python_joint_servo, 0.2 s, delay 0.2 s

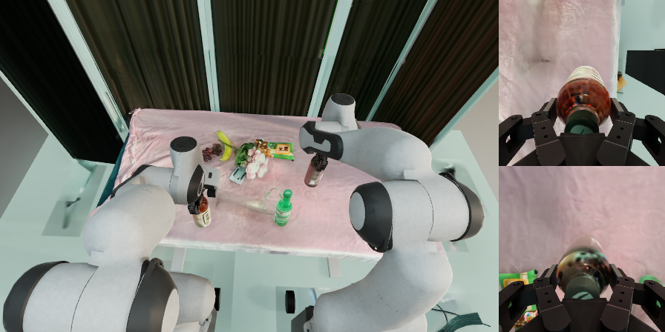R joints 3 10 3 -122 -1 132 53, 561 -191 192, 1 -1 -100, -100 2 -1, 58. L joints 1 -27 -1 -164 -1 135 44, 335 246 185, -2 0 -100, -100 -1 2, 60. Camera -115 42 1098, 57 3 -82, 9 -100 2
right.servo_j([0.053, 0.173, 0.053, -2.135, -0.023, 2.309, 0.929])
right.gripper.move(0.058)
left.servo_j([0.010, -0.473, -0.019, -2.857, -0.017, 2.362, 0.775])
left.gripper.move(0.060)

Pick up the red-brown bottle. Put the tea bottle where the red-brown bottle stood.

right.servo_j([0.051, 0.176, 0.055, -2.111, -0.012, 2.282, 0.921])
right.gripper.move(0.019)
left.servo_j([0.011, -0.516, -0.018, -2.862, -0.016, 2.344, 0.776])
left.gripper.move(0.020)
